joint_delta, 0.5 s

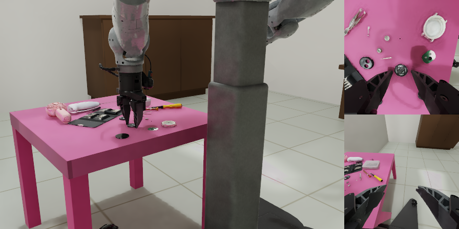R joints -139 -76 87 -108 8 4 -1, 244 -199 165, 78 13 -61, 16 -99 0, 79. L joints 95 -70 -62 -75 60 24 -59, 238 194 13, 0 0 -100, -100 -10 0, 45. Camera -669 613 323, 81 -51 -28, -53 -85 0

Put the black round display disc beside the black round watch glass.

L499497500502499499502499
